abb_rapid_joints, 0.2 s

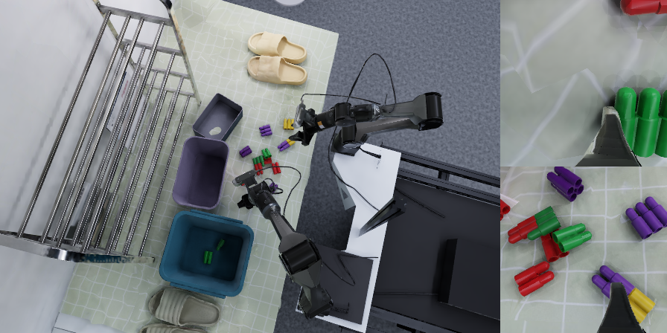R joints 11 42 -17 1 30 11, 197 -260 103, 60 12 -79, 4 -99 -12, 45. L joints -47 115 -78 1 49 -1, 277 2 13, 7 -6 -100, -75 -66 -1, 42. Camera 239 219 1309, 6 -25 -97, -97 -26 0
T_ROB_R: MoveAbsJ [10.7,41.5,-17.5,1.2,29.6,10.6], vmax, fine, tool0;
T_ROB_R: g_MoveTo 45.4;
T_ROB_L: MoveAbsJ [-46.8,115.0,-77.8,1.0,49.4,-1.4], vmax, fine, tool0;
T_ROB_L: g_MoveTo 42.1;

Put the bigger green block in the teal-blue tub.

T_ROB_R: g_MoveTo 45.0;
T_ROB_L: MoveAbsJ [-46.5,113.7,-79.4,0.6,52.3,-1.6], vmax, fine, tool0;
T_ROB_L: g_MoveTo 0.0;
